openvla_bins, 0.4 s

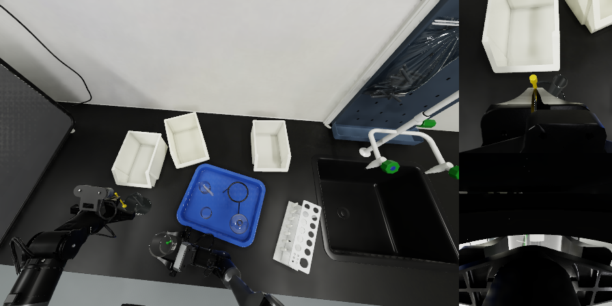R -240 342 627, -96 -22 15, -27 86 -44, 75. L -374 156 554, -8 -21 97, 98 14 11, 2. Camera 776, 1 -45 -89

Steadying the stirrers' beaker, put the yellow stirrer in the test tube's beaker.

128 128 128 128 128 128 214 127 132 137 130 128 126 0
